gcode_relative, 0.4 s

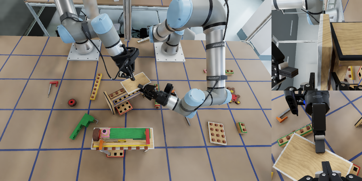R 468 38 241, 23 41 -88, 88 -48 1, 0. L 486 82 175, -48 -88 0, 0 0 -100, 30. Camera 869 24 809, -50 5 -87, 2 100 4

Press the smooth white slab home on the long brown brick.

T1 G91 G1 X-0.5 Y0.1 Z-9.7
T2 G91 G1 X6.2 Y10.8 Z-0.1 A0.0 B0.0 C0.0 S29.5
